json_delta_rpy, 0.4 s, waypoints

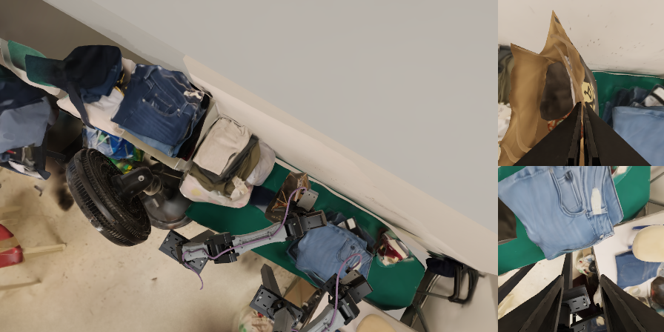R 213 -351 374, 8 -14 -99, -27 -96 11, 44. L 426 -79 345, 55 6 -83, 8 -100 -2, 2. Camera 295 92 1698, 11 6 -99, 51 -86 0

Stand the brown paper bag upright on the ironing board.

{"right": {"position": {"x": 0.3, "y": -0.1, "z": 0.4}, "rotation": {"roll": 0.0, "pitch": 0.0, "yaw": -0.2}, "grip": 0.51}, "left": {"position": {"x": -1.7, "y": -6.9, "z": -70.0}, "rotation": {"roll": 2.9, "pitch": 0.3, "yaw": 1.3}, "grip": 0.00}}
